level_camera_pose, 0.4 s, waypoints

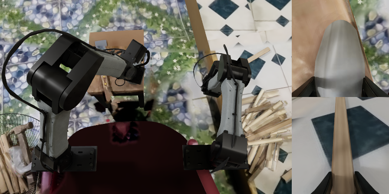R 451 1011 423, 79 39 47, 51 1 -86, 24. L -51 810 320, 13 96 26, 95 -5 -31, 51. Camera 912, 0 96 26, 100 0 0
R613753356579539547551501414024 L487703330513596526595495469051

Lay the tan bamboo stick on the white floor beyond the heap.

R613753356579539548551501414000 L487702330513596526595495468050
